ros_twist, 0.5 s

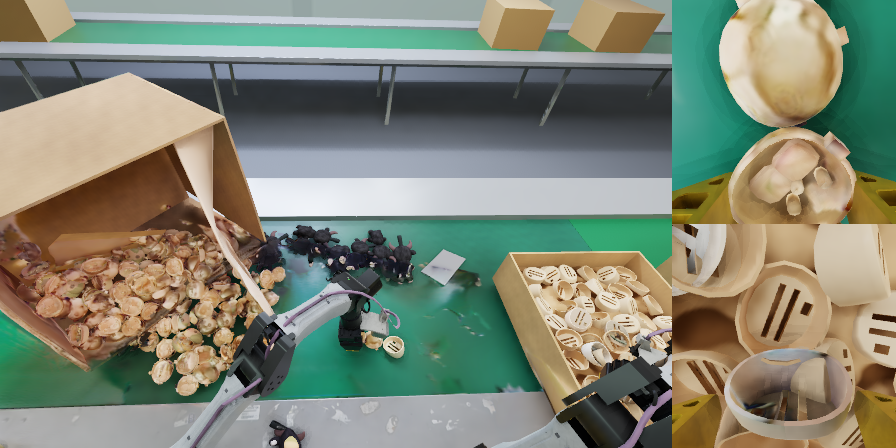R 130 -675 151, 5 -15 -99, -55 -83 10, 70. L 344 -90 22, -3 -14 -99, -99 13 2, 50. Camera -66 2 907, 69 -5 -72, -4 -100 3

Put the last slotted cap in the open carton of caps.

right_twist: {linear: {x: 0.054, y: 0.179, z: 0.081}, angular: {x: 0.01, y: 0.04, z: 0.43}}
right_gripper: {position: 0.070}
left_twist: {linear: {x: -0.077, y: 0.076, z: 0.125}, angular: {x: -0.01, y: -0.07, z: 0.12}}
left_gripper: {position: 0.022}
